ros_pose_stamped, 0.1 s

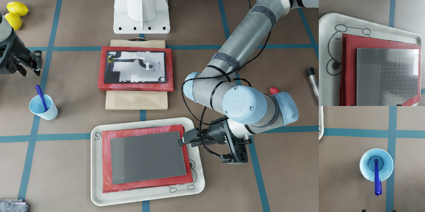R 436 -355 177, 0 1 -100, 0 -100 -1, 40. L 667 134 98, 4 -64 -77, 5 -77 64, 60. Camera 850 2 799, -41 7 -91, 6 100 5
right_pose: {position: {x: 0.4359, y: -0.3548, z: 0.1773}, orientation: {x: -1.000, y: -0.001, z: 0.002, w: 0.003}}
right_gripper: {position: 0.0403}
left_pose: {position: {x: 0.6674, y: 0.1342, z: 0.0985}, orientation: {x: 0.940, y: 0.032, z: 0.009, w: 0.341}}
left_gripper: {position: 0.0605}

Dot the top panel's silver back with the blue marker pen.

right_pose: {position: {x: 0.4398, y: -0.3558, z: 0.1564}, orientation: {x: -1.000, y: -0.006, z: 0.002, w: 0.003}}
right_gripper: {position: 0.0402}
left_pose: {position: {x: 0.6536, y: 0.1334, z: 0.0966}, orientation: {x: 0.942, y: 0.027, z: 0.008, w: 0.334}}
left_gripper: {position: 0.0600}
